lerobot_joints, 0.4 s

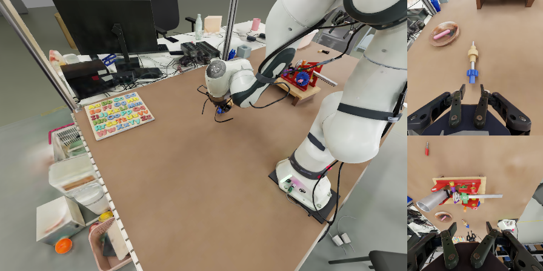R joints 48 -27 -3 -138 22 135 129, 322 -116 382, 6 50 -87, -99 11 -1, 78. L joints 32 8 -22 -145 -58 150 143, 475 542 80, 24 -45 -86, -96 -21 -15, 44. Camera 4 1086 669, 47 -45 -76, -62 -78 7
{"right_j1.pos": 48.0, "right_j2.pos": -27.4, "right_j3.pos": -3.3, "right_j4.pos": -137.8, "right_j5.pos": 22.0, "right_j6.pos": 135.3, "right_j7.pos": 129.4, "right_grip.pos": 89, "left_j1.pos": 32.2, "left_j2.pos": 7.6, "left_j3.pos": -21.8, "left_j4.pos": -145.3, "left_j5.pos": -58.1, "left_j6.pos": 149.6, "left_j7.pos": 142.8, "left_grip.pos": 50}

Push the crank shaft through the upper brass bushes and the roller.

{"right_j1.pos": 48.0, "right_j2.pos": -27.4, "right_j3.pos": -3.3, "right_j4.pos": -137.8, "right_j5.pos": 22.0, "right_j6.pos": 135.3, "right_j7.pos": 129.4, "right_grip.pos": 89, "left_j1.pos": 32.0, "left_j2.pos": 10.8, "left_j3.pos": -22.0, "left_j4.pos": -143.2, "left_j5.pos": -59.1, "left_j6.pos": 150.4, "left_j7.pos": 145.3, "left_grip.pos": 50}
